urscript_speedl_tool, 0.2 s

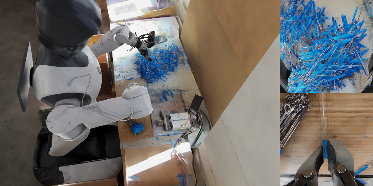R -30 1186 611, 0 100 -1, -15 1 99, 5. L 84 1016 980, 80 59 -10, -14 1 -99, 120. Camera 1202, 0 84 55, 100 0 0

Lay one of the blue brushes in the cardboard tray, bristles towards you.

speedl(in_tool([-0.001, 0.000, -0.072, 0.00, 0.00, 0.00]), a=5) # right
rq_move(251) # right
speedl(in_tool([0.000, 0.000, 0.000, 0.00, 0.00, 0.00]), a=5) # left
rq_move(0) # left
